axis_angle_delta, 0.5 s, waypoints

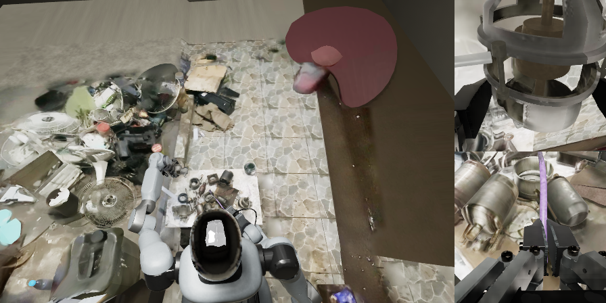R 370 -22 78, 68 48 -55, 57 -82 0, 6. L 669 260 71, 30 -21 -93, 95 0 31, 82. Camera -122 -29 1506, 53 -3 -85, -8 -100 -2

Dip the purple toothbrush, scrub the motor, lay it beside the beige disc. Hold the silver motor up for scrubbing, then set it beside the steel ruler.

right position: 3.9 -2.5 8.1; rotation: -0.80 0.22 0.56 11.2; gripper: 0.0
left position: 0.2 -1.4 8.7; rotation: 0.19 -0.52 -0.83 5.0; gripper: 4.0
